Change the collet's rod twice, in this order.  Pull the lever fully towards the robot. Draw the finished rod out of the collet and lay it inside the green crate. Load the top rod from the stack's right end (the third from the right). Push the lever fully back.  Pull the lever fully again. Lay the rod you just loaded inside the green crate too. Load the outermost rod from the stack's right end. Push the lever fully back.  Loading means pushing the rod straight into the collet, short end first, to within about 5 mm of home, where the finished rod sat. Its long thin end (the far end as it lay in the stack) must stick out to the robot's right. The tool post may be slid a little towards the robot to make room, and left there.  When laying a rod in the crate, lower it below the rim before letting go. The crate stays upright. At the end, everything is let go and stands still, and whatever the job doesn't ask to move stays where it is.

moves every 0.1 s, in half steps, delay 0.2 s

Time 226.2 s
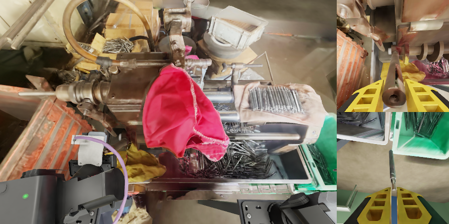C562 R655637269506596471599499517004 L452615279498575567600506497026

R390490548543496491500
R390496544543496493500
R393500538543496493500
R402504533543496495500
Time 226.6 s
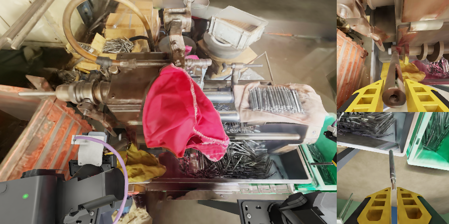C562 R634638271506599484598497521004 L452615279498575567600506497026

R410508528541496496500
R422510528538496498500
R437508527536498498500
R453504527532498498500
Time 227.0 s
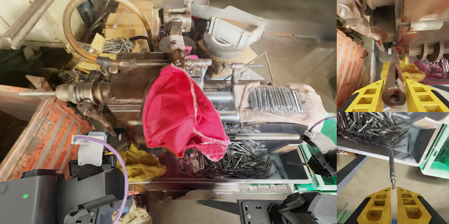C562 R617641270505600497597496525004 L452615279498575567600506497026

R473498529527500497500
R490492533523502494500
R500490532519502496500
R503488528517502496500
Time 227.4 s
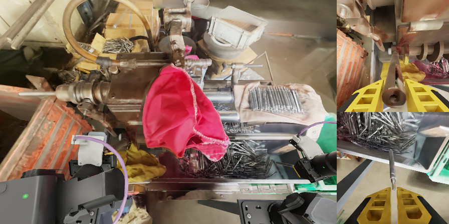C562 R610643269504600504596495527004 L452615279498575567600506497026

R503488527517502496500
R501488524515502496500
R501488524514502498500
R501486524514502498500
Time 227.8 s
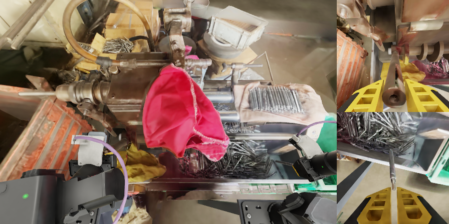C562 R610644270505600505596494526004 L452615279498575567600506497026

R501486524514502498500
R501488524514502498500
R501486524514502498500
R502486522514502498500
R502488522514502498500
R502488522513502495500
R502486522513502495500
R502486522513502495500
R489510529514498504500
R476534536515492512500
R464554536514490520500
